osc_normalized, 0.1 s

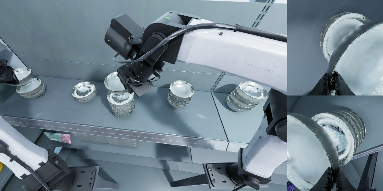R 250 84 224, 34 33 -88, -64 -61 -47, 8. L 358 611 156, 28 15 -95, 87 38 32, 10. Camera -35 44 527, 64 -3 -77, -3 -100 2

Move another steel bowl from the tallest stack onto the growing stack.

[0.000, 0.000, 0.000, 0.000, 0.000, 0.000, 1.00, 0.000, 0.000, 0.000, -0.002, 0.000, -0.006, 1.00]
